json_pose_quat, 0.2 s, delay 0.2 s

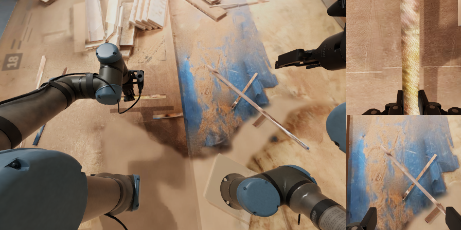R 372 -367 400, 46 0 -89, -1 -100 0, 87. L 446 197 73, 1 -2 -100, -100 -4 -1, 21. Camera 75 -18 755, 36 0 -93, 0 -100 0
{"right": {"position": [0.372, -0.367, 0.400], "rotation": [0.001, -0.972, 0.003, -0.237], "gripper": 0.087}, "left": {"position": [0.446, 0.197, 0.073], "rotation": [0.002, 0.723, -0.691, 0.009], "gripper": 0.021}}

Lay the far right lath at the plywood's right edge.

{"left": {"position": [0.426, 0.111, 0.042], "rotation": [0.005, 0.743, -0.670, 0.007], "gripper": 0.000}}
